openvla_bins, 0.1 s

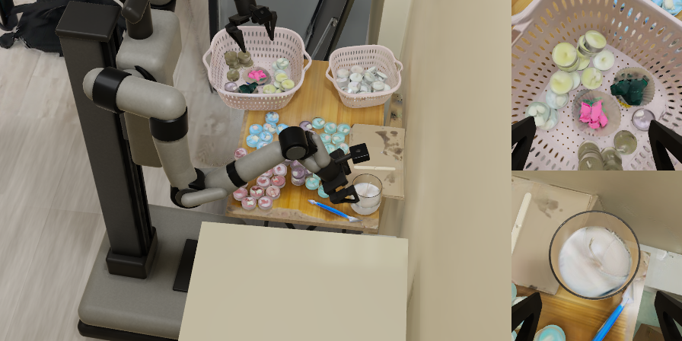R 241 39 2126, 63 41 66, 16 77 -62, 88. L 4 -360 2363, 28 87 41, -85 42 -31, 89. Base. Camera 1782, 0 -62 -78

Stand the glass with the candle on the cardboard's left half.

132 130 133 128 128 128 254 128 128 128 128 128 128 255 128 128 128
